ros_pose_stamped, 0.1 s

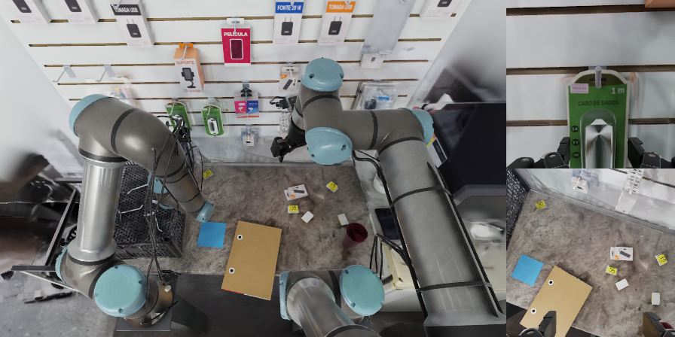R 340 -151 526, 12 4 -99, 31 -95 0, 88. L 621 276 357, 99 1 -17, 1 -100 -1, 63. Camera -128 -32 1162, 55 0 -83, 0 -100 0
right_pose: {position: {x: 0.3399, y: -0.1508, z: 0.5263}, orientation: {x: -0.986, y: -0.156, z: -0.061, w: 0.009}}
right_gripper: {position: 0.0876}
left_pose: {position: {x: 0.6205, y: 0.2761, z: 0.3566}, orientation: {x: -0.764, y: -0.002, z: -0.646, w: 0.008}}
left_gripper: {position: 0.0628}

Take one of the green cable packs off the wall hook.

right_pose: {position: {x: 0.3399, y: -0.1508, z: 0.5261}, orientation: {x: -0.986, y: -0.156, z: -0.061, w: 0.009}}
left_pose: {position: {x: 0.6331, y: 0.2768, z: 0.3557}, orientation: {x: -0.764, y: -0.001, z: -0.645, w: 0.009}}
left_gripper: {position: 0.0622}
